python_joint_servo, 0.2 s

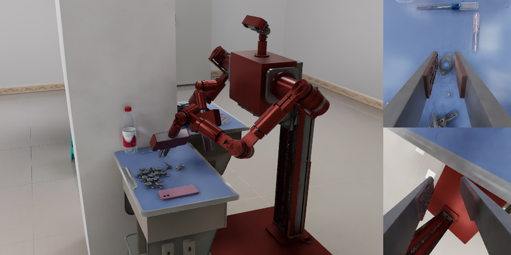R joints 133 -93 28 118 48 -101 -115, 227 -36 49, 0 50 -87, 46 -77 -44, 34. L joints -129 -103 147 -76 -40 70 21, 449 -67 39, 9 -63 -77, -99 -13 0, 20. Camera 943 1677 830, -32 -88 -34, -94 34 0
right.servo_j([2.318, -1.615, 0.480, 2.063, 0.846, -1.759, -2.000])
right.gripper.move(0.034)
left.servo_j([-2.255, -1.801, 2.557, -1.322, -0.698, 1.219, 0.359])
left.gripper.move(0.020)

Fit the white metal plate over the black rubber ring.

right.servo_j([2.361, -1.542, 0.481, 2.110, 0.787, -1.763, -2.072])
left.servo_j([-2.206, -1.725, 2.510, -1.416, -0.765, 1.191, 0.435])
left.gripper.move(0.015)
